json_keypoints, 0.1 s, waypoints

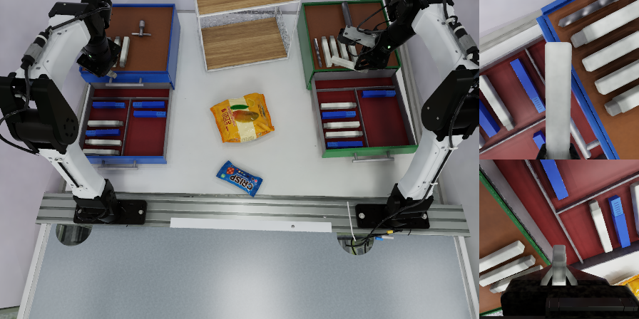R 414 -309 168, 9 30 -95, -93 38 3, 15. L 385 428 175, 18 28 -94, 89 -46 4, 15. Camera -162 28 898, 35 1 -94, 1 -100 0
{"right": {"points": [403.8, -344.8, 282.0, 430.4, -315.6, 167.3, 397.9, -302.4, 168.4]}, "left": {"points": [362.9, 394.8, 288.5, 400.6, 420.2, 176.0, 369.4, 436.4, 174.7]}}

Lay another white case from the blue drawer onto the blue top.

{"right": {"points": [422.1, -356.8, 292.3, 452.3, -334.8, 177.9, 436.6, -322.4, 177.8]}, "left": {"points": [388.8, 382.7, 289.4, 422.4, 401.7, 175.4, 408.1, 415.7, 175.3]}}
